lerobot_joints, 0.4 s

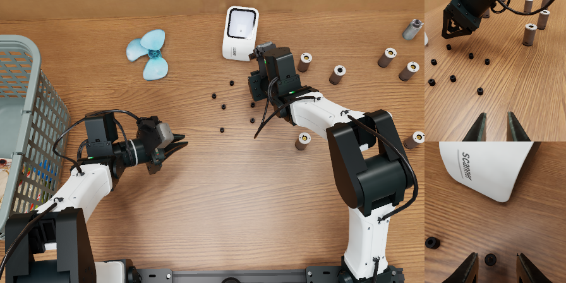R joints 19 123 75 5 0 0, 520 -73 51, 69 24 -69, 33 -94 0, 28. L joints 5 89 36 0 63 51, 310 123 126, 34 -87 -37, -93 -37 2, 13. Camera 33 29 902, 33 3 -94, -1 -100 -4
{"right_j1.pos": 19.2, "right_j2.pos": 123.1, "right_j3.pos": 74.7, "right_j4.pos": 5.5, "right_j5.pos": -0.4, "right_j6.pos": -0.2, "right_grip.pos": 30, "left_j1.pos": 4.5, "left_j2.pos": 88.8, "left_j3.pos": 35.8, "left_j4.pos": -0.2, "left_j5.pos": 62.8, "left_j6.pos": 50.8, "left_grip.pos": 14}

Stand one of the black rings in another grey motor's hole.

{"right_j1.pos": 19.7, "right_j2.pos": 125.2, "right_j3.pos": 74.9, "right_j4.pos": 7.9, "right_j5.pos": -0.5, "right_j6.pos": -0.2, "right_grip.pos": 30, "left_j1.pos": 4.5, "left_j2.pos": 88.8, "left_j3.pos": 35.8, "left_j4.pos": -0.2, "left_j5.pos": 62.8, "left_j6.pos": 50.8, "left_grip.pos": 14}
